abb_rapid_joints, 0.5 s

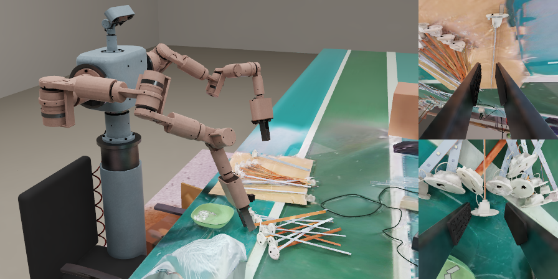R joints -2 90 -31 -51 85 50 25, 624 -224 27, 42 -2 -91, 52 -81 26, 51. L joints -134 -48 136 -101 -60 83 151, 532 411 119, 24 -24 -94, 26 95 -18, 21. Camera 978 -1621 863, -32 88 -34, 94 34 0
T_ROB_R: MoveAbsJ [-2.3,90.0,-31.5,-50.6,84.9,50.5,24.6], vmax, fine, tool0;
T_ROB_R: g_MoveTo 51.3;
T_ROB_L: MoveAbsJ [-134.0,-47.6,136.5,-101.2,-60.2,83.2,151.1], vmax, fine, tool0;
T_ROB_L: g_MoveTo 20.8;

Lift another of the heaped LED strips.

T_ROB_R: MoveAbsJ [-2.3,90.1,-31.6,-50.5,84.9,50.7,24.7], vmax, fine, tool0;
T_ROB_R: g_MoveTo 0.0;
T_ROB_L: g_MoveTo 20.7;
